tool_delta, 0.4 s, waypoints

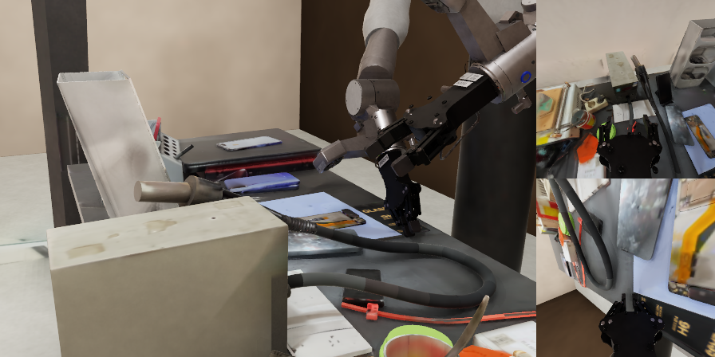R 242 366 884, 20 76 -62, -22 65 72, 14. L 139 170 627, -80 57 -18, -21 2 98, 70. Camera 384, 0 30 95, 100 0 0

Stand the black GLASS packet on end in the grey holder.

R503521485500504505502
